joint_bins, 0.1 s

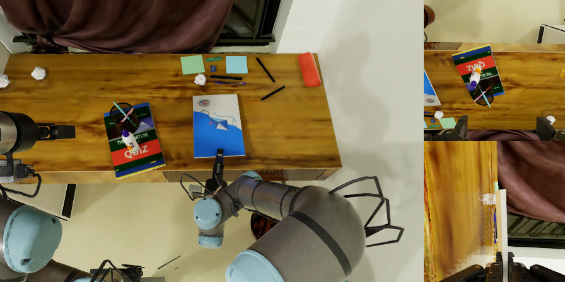R joints 126 -66 129 -52 133 -82, 452 -34 70, 98 -12 -14, 14 -2 99, 7. L joints 73 -127 112 -102 -83 -15, 363 369 419, 47 -1 -88, 1 100 -1, 87. Camera 64 18 1011, 42 -2 -91, -1 -100 2

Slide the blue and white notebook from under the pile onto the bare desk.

128 128 128 128 128 128 1 128 128 128 128 128 128 255
